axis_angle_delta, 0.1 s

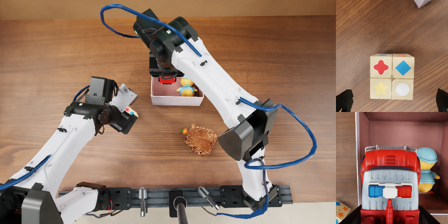R 391 22 186, 27 -1 -96, -2 -100 0, 48. L 275 177 78, 27 -21 -94, -59 -81 1, 79. Camera 61 29 780, 30 -1 -95, -2 -100 0

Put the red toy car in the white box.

right position: -0.3 -0.1 -3.8; rotation: -0.51 0.85 -0.15 0.6; gripper: 0.5
left position: 0.2 0.0 0.1; rotation: 0.27 -0.87 0.42 0.2; gripper: 8.0
